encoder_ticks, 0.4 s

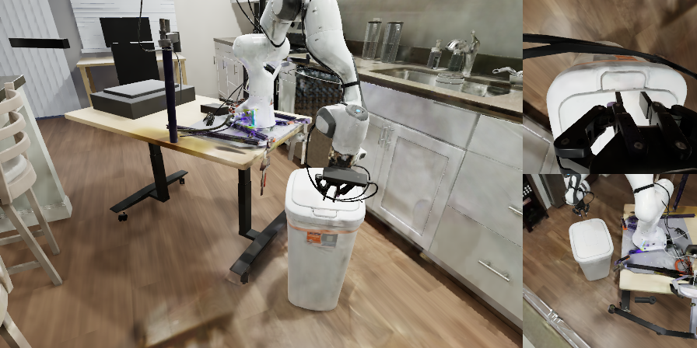R joints -31 46 0 -115 1 150 -143, 448 -275 -269, -17 9 -98, -92 -38 12, 30. Camera 689 -1147 314, -45 75 -49, 86 52 0
1692,2567,2053,745,2062,3754,426,30

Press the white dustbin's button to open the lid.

1695,2564,2046,746,2054,3738,431,29
